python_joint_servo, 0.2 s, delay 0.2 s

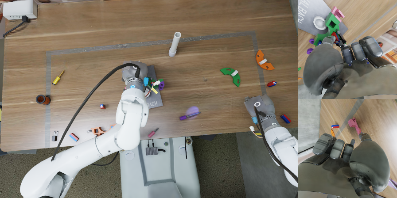R joints -108 -67 21 -128 -63 -16 36, 387 -435 61, 2 -54 -84, -100 3 -5, 22, tips -53 -145 234, -52 -173 233, -27 -142 136, -6 -143 132, 16 -145 128. L joints 12 34 70 -114 68 51 -65, 553 44 126, -3 12 -99, 99 15 -1, 13, tips -44 158 223, -45 181 225, -21 153 128, -1 156 123, 20 157 118. Camera 347 29 888, 16 -2 -99, -11 -99 0
right.servo_j([-1.885, -1.163, 0.365, -2.234, -1.103, -0.277, 0.634])
right.gripper.move(0.022)
right.move_thumb(-0.053, -0.145, 0.234)
right.move_index(-0.052, -0.173, 0.233)
right.move_middle(-0.027, -0.142, 0.136)
right.move_ring(-0.006, -0.143, 0.132)
right.move_little(0.016, -0.145, 0.128)
left.servo_j([0.211, 0.587, 1.214, -1.982, 1.178, 0.893, -1.136])
left.gripper.move(0.013)
left.move_thumb(-0.044, 0.158, 0.223)
left.move_index(-0.045, 0.181, 0.225)
left.move_middle(-0.021, 0.153, 0.128)
left.move_ring(-0.001, 0.156, 0.123)
left.move_little(0.020, 0.157, 0.118)

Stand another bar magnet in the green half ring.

right.gripper.move(0.025)
right.move_thumb(-0.053, -0.146, 0.234)
right.move_index(-0.052, -0.172, 0.233)
left.servo_j([0.204, 0.591, 1.217, -1.975, 1.160, 0.885, -1.122])
left.gripper.move(0.000)
left.move_index(-0.045, 0.180, 0.225)
